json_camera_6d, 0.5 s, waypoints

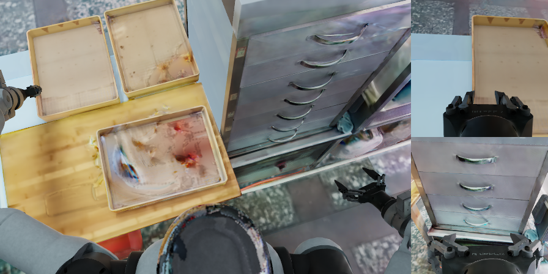R 455 117 1125, -34 -46 82, 92 -36 17, 102. L -611 -167 1263, -6 -26 96, 97 -24 -1, 41. Camera 1232, 1 -37 -93
{"right": {"position": [0.455, 0.117, 1.125], "rotation": [-0.216, -0.810, -0.546, 0.916, -0.362, 0.175], "gripper": 0.102}, "left": {"position": [-0.611, -0.167, 1.263], "rotation": [-0.237, -0.934, -0.266, 0.970, -0.244, -0.006], "gripper": 0.041}}

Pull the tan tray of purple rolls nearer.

{"right": {"position": [0.455, 0.117, 1.125], "rotation": [-0.216, -0.810, -0.546, 0.916, -0.362, 0.175], "gripper": 0.102}, "left": {"position": [-0.627, -0.176, 1.285], "rotation": [-0.256, -0.931, -0.260, 0.964, -0.265, 0.001], "gripper": 0.040}}
